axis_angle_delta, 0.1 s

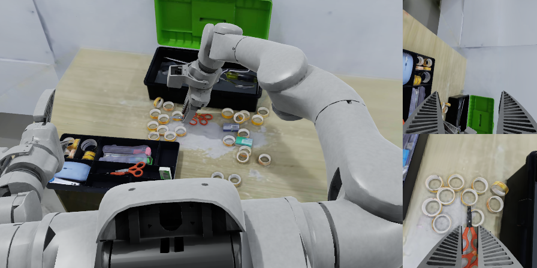R 670 -27 21, 15 27 -95, 99 -5 14, 29. L 440 266 277, 93 3 -36, 36 2 93, 119. Camera -169 -13 903, 65 -5 -76, -8 -100 0

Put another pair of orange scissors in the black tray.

right position: 0.1 0.0 0.1; gripper: 2.4
